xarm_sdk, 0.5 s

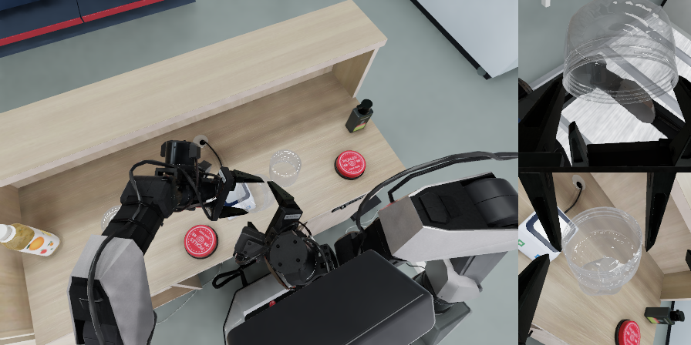R 303 -60 284, 92 5 -39, 34 -61 71, 105. L 347 -56 250, -27 -80 -53, 31 -59 74, 82. Camera 152 27 846, 36 -20 -91, -48 -88 0
right.set_servo_cartesian([303.0, -59.8, 284.1, 118.9, -35.3, 75.4])
right.set_gripper_position(840)
left.set_servo_cartesian([347.3, -55.5, 250.2, 125.4, 24.3, -2.6])
left.set_gripper_position(660)

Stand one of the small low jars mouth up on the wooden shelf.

right.set_servo_cartesian([294.2, -54.7, 279.1, 117.2, -35.6, 76.0])
right.set_gripper_position(850)
left.set_servo_cartesian([344.1, -48.4, 253.6, 126.4, 25.3, -1.7])
left.set_gripper_position(331)
